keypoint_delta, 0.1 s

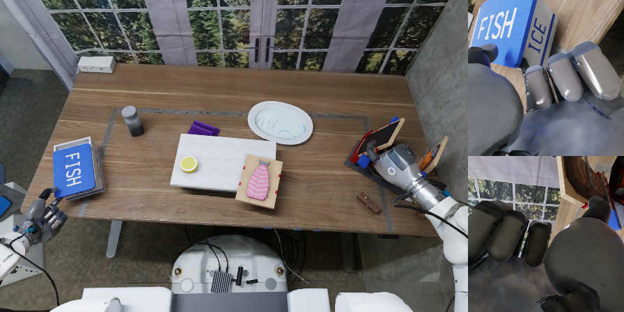R 472 775 473, 36 37 86, 72 47 -51, 69, tips -66 -119 237, -66 -203 237, -25 -143 134, -4 -144 128, 9 -151 122. L -542 891 377, 45 8 89, -2 100 -8, 33, tips -83 137 223, -81 177 223, -40 140 131, -21 144 128, -4 149 121. Camera 986, 1 86 50, 100 -1 0

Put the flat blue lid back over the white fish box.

R500500500497497502503502498t500500500i500500500 L499501497501506499502497500
